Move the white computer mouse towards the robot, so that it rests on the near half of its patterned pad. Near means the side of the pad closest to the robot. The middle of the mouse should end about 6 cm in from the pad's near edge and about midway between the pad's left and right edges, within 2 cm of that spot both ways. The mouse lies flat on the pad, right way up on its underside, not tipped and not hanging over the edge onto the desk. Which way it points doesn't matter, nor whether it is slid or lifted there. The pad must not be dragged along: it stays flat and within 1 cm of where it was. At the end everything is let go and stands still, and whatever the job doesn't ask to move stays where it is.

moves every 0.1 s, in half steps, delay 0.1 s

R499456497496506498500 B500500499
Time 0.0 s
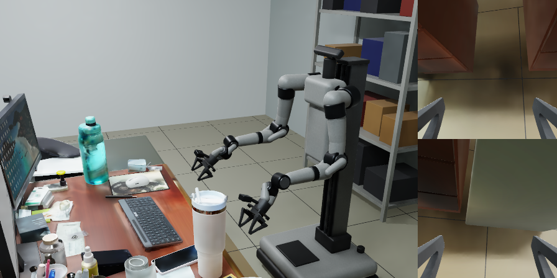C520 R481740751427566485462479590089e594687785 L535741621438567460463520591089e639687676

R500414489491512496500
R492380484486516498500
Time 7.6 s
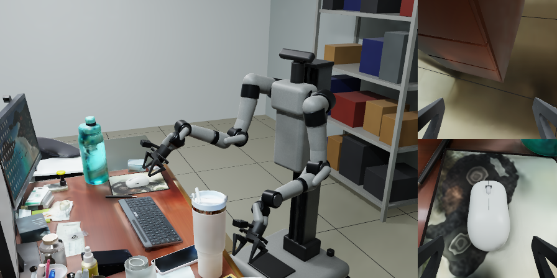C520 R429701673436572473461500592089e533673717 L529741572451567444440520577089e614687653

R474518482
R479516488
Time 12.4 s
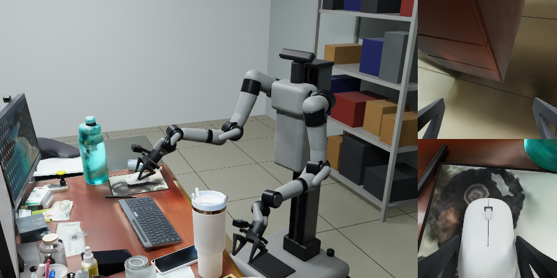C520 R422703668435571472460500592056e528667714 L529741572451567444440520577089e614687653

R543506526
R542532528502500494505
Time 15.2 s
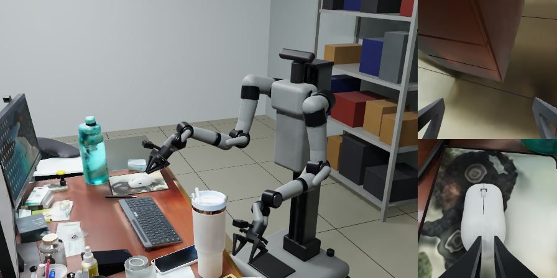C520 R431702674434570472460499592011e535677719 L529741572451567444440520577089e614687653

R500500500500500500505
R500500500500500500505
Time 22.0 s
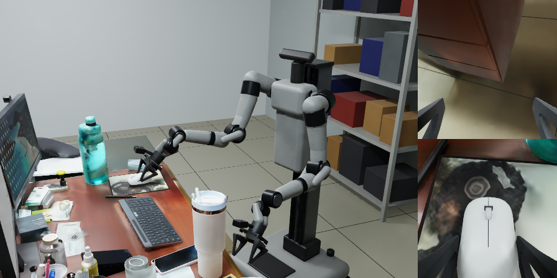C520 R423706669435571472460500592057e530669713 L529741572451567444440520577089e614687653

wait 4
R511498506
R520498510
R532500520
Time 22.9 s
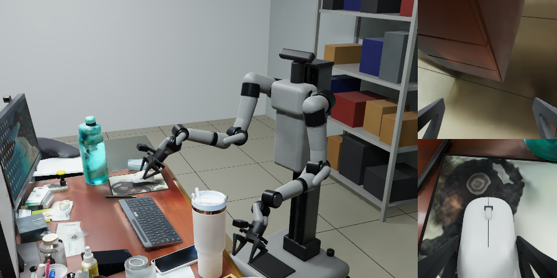C520 R427704671435570471460501592057e533673715 L529741572451567444440520577089e614687653

R524512518
R525508514
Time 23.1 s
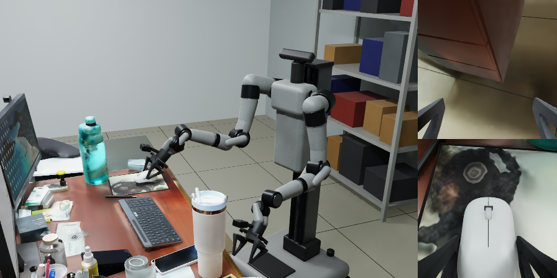C520 R430705673435571472461500592057e536676717 L529741572451567444440520577089e614687653

R523504513
R519508512
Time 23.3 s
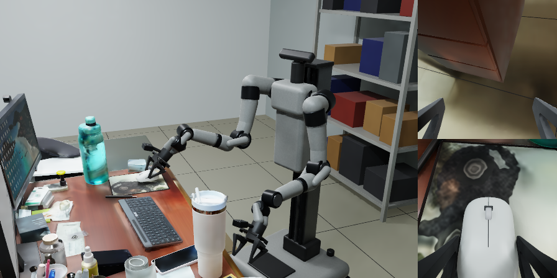C520 R432705674435570472461500592057e538678718 L529741572451567444440520577089e614687653

R513508510
R508510506
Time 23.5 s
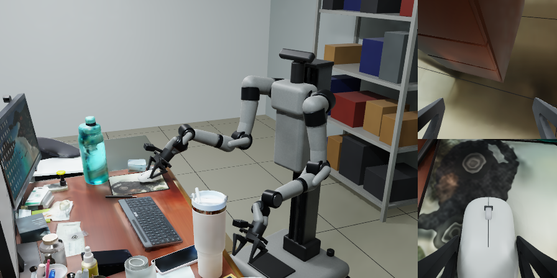C520 R434706675435571472461500592057e539679718 L529741572451567444440520577089e614687653

R509514505
R509514505
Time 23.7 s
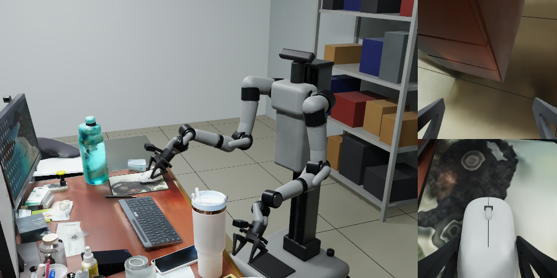C520 R434706676435571472461500592057e539680719 L529741572451567444440520577089e614687653

R506514505
R502510501
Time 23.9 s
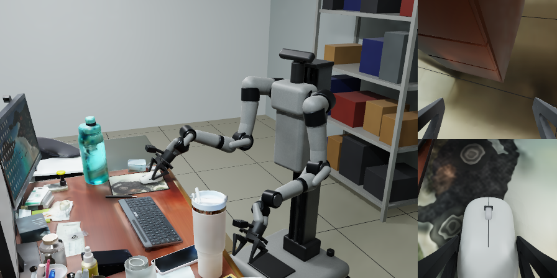C520 R435708676436571472461500592057e540680719 L529741572451567444440520577089e614687653

R500506500
R500504500
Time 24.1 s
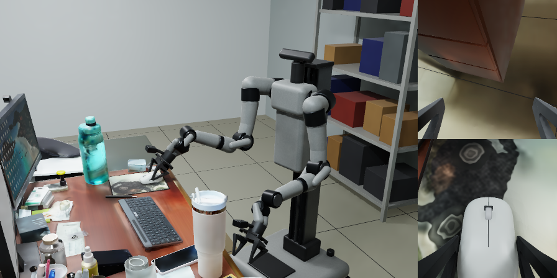C520 R435708676435571472461500592057e540680719 L529741572451567444440520577089e614687653

R503506500
R503504500
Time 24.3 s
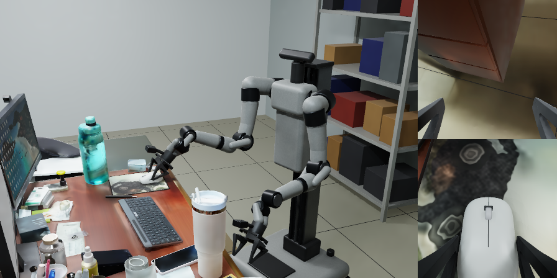C520 R435708676435571472461500592057e540680719 L529741572451567444440520577089e614687653

hold
R502504501
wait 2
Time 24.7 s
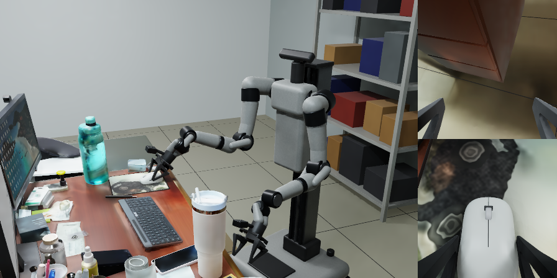C520 R435709676435571472461500592057e540680719 L529741572451567444440520577089e614687653

hold
hold
R500500500500500500533
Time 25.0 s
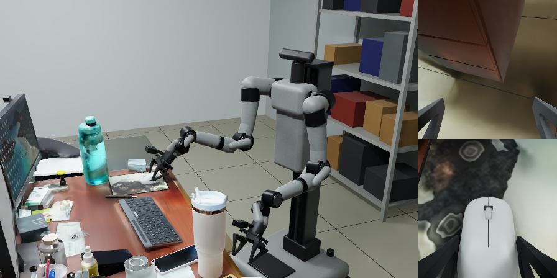C520 R435709676435571472461500592057e540680719 L529741572451567444440520577089e614687653

R500500500500500500533
R500496500500500500524
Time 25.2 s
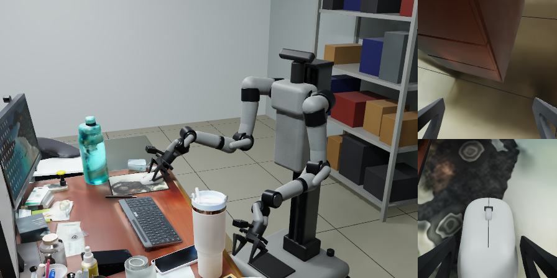C520 R435709676435571472461500592074e540680719 L529741572451567444440520577089e614687653

R500492500500500500506
R506460502
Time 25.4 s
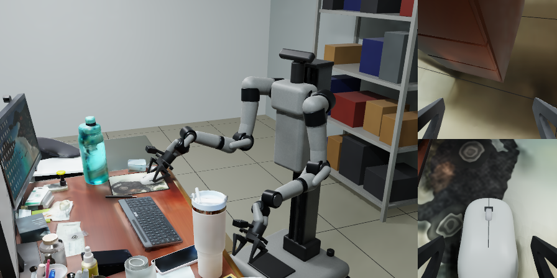C520 R435708676435571472461500592088e540680719 L529741572451567444440520577089e614687653

R513432505
R529406512
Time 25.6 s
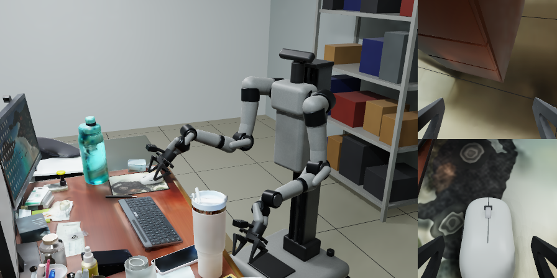C520 R437702677436571473461500592088e540680720 L529741572451567444440520577089e614687653

R542400518
R529442515
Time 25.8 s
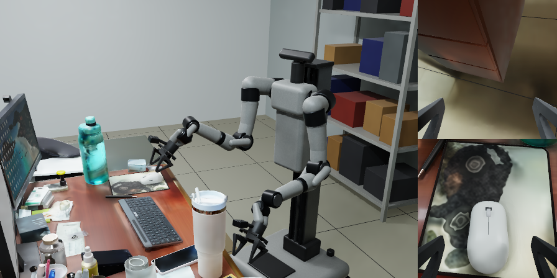C520 R439694678435571472461500592088e540680720 L529741572451567444440520577089e614687653

R509488507
R502512504
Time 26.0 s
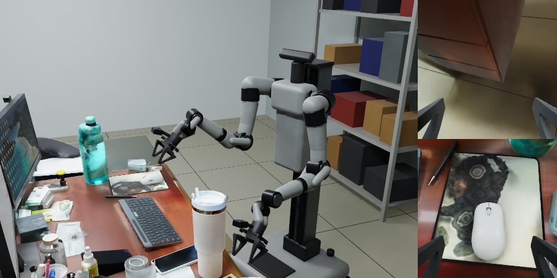C520 R441688679434570472461500592088e539680720 L529741572451567444440520577089e614687653

R500508503
R500506503
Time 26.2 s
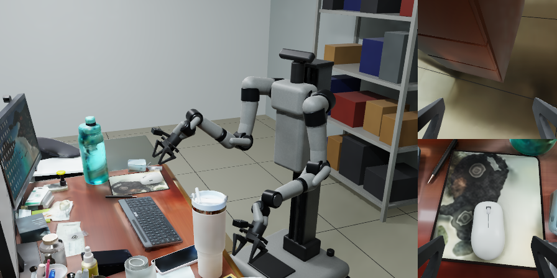C520 R441689679434570472461500592088e539680720 L529741572451567444440520577089e614687653

R500506503
hold
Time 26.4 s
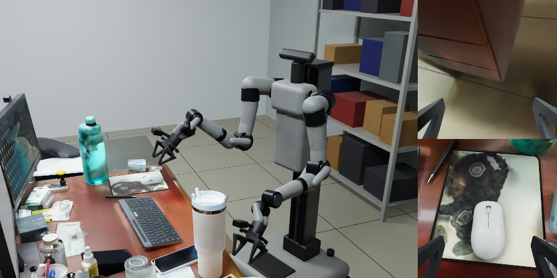C520 R441689679435570472460500592088e539680720 L529741572451567444440520577089e614687653

hold
hold
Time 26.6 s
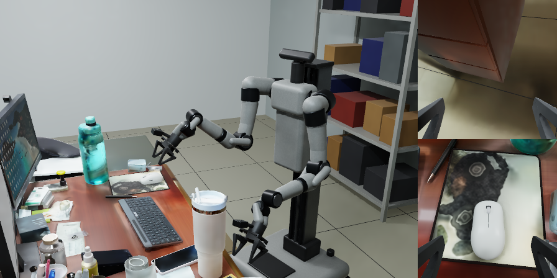C520 R441689679435570472460500592088e539680720 L529741572451567444440520577089e614687653

hold
hold
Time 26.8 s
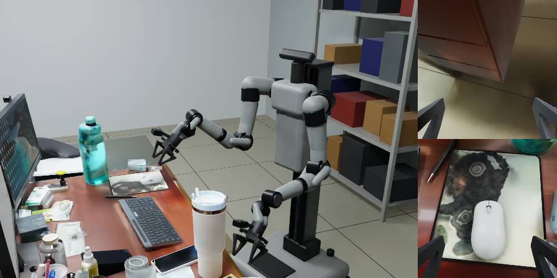C520 R441689679435570472460500592088e539680720 L529741572451567444440520577089e614687653

hold
hold
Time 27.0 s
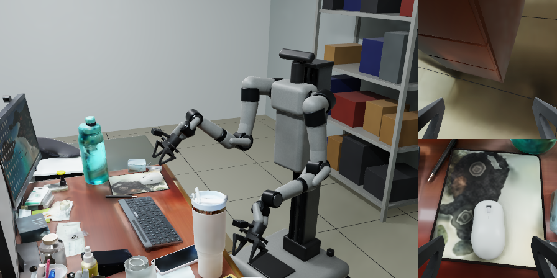C520 R442689679435571472460500592088e539680720 L529741572451567444440520577089e614687653

hold
hold
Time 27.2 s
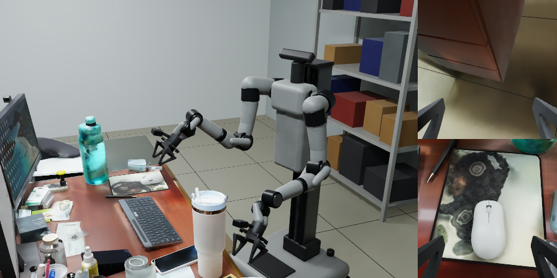C520 R442689679435571472460500592088e539680720 L529741572451567444440520577089e614687653

hold
hold
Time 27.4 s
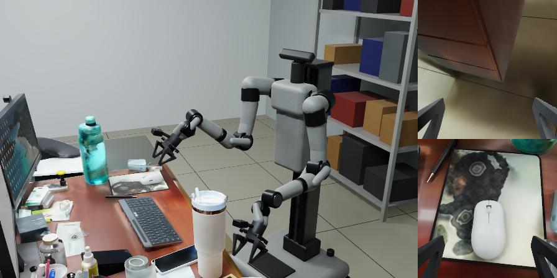C520 R442689679435571472460500592088e539680720 L529741572451567444440520577089e614687653

hold
hold
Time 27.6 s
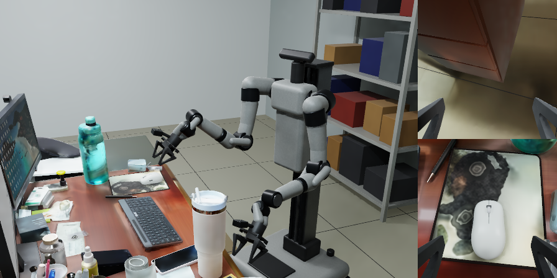C520 R442689679435571472460500592088e539680720 L529741572451567444440520577089e614687653

done
